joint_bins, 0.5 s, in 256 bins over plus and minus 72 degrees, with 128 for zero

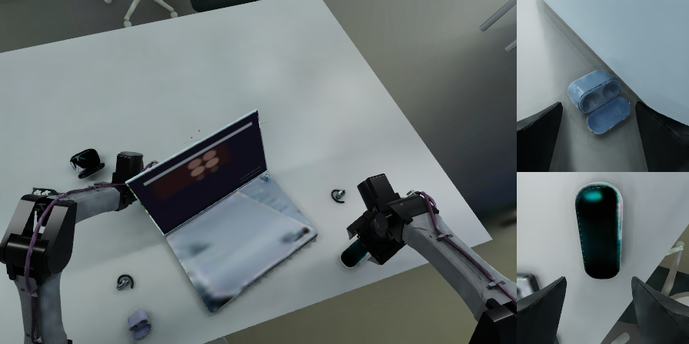R joints 20 100 72 -58 10 71, 299 -288 71, 13 -14 -98, -78 -62 -2, 63. L joints -9 133 77 3 78 49, 422 173 19, -2 -99 -17, -100 1 5, 72. Camera 64 -19 895, 47 0 -88, 4 -100 1

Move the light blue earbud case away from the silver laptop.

128 128 128 128 128 128 186 128 128 128 128 128 128 212
